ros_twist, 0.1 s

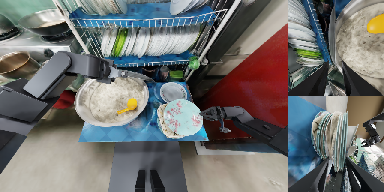R 383 -329 129, 3 94 -33, -5 33 94, 43. L 547 182 320, 60 -14 -79, -77 19 -61, 33. Base. Camera 218 25 654, 50 0 -87, 0 -100 0

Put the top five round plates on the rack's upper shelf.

right_twist: {linear: {x: 0.008, y: 0.000, z: -0.012}, angular: {x: -0.06, y: 0.01, z: -0.06}}
right_gripper: {position: 0.044}
left_twist: {linear: {x: 0.000, y: 0.000, z: 0.000}, angular: {x: 0.00, y: 0.00, z: 0.00}}
left_gripper: {position: 0.034}
cmd_vel: {linear: {x: 0.000, y: 0.000}, angular: {z: 0.00}}
